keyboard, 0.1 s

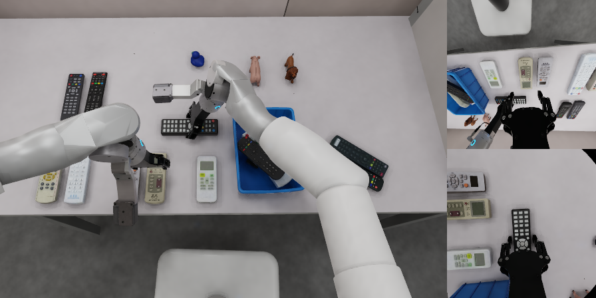R -68 828 394, -38 92 -2, -2 1 100, 58. L -154 735 240, 6 99 13, -100 6 0, 65. Camera 849, 3 93 36, 100 -3 0

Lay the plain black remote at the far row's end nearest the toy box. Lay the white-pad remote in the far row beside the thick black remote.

R> r2 z3
